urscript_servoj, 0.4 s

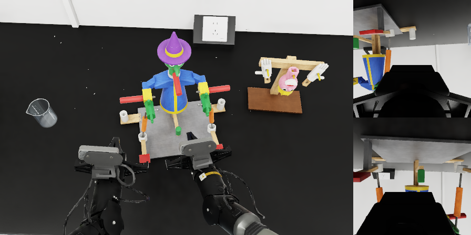R joints 35 115 -61 37 -33 -24, 474 -57 105, 92 19 -35, -20 98 -1, 0. L joints -36 104 -52 -60 -40 43, 443 128 147, 95 0 -31, 3 100 7, 0. Camera 135 -4 824, 49 -2 -87, -3 -100 1
servoj([0.6196, 2.0130, -1.0592, 0.6424, -0.5685, -0.4196]) # right
rq_move(255) # right
servoj([-0.6216, 1.8197, -0.9073, -1.0395, -0.6914, 0.7482]) # left
rq_move(255) # left

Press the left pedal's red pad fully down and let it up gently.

servoj([0.4828, 1.8694, -0.9390, 0.4224, -0.4480, -0.2399]) # right
servoj([-0.7439, 1.8952, -0.9838, -1.2643, -0.6791, 0.8318]) # left
